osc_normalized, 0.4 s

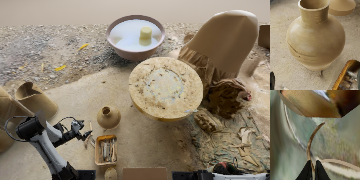R 42 -533 -236, 23 17 -96, -70 71 -5, 7. L 310 343 -127, 62 -62 -49, -71 -71 0, 98. Camera 28 -9 892, 50 1 -87, 2 -100 0

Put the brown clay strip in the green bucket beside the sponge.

[0.001, 0.000, -0.007, 0.004, -0.002, 0.002, 1.00, 0.000, 0.000, 0.000, 0.000, 0.000, 0.000, -1.00]
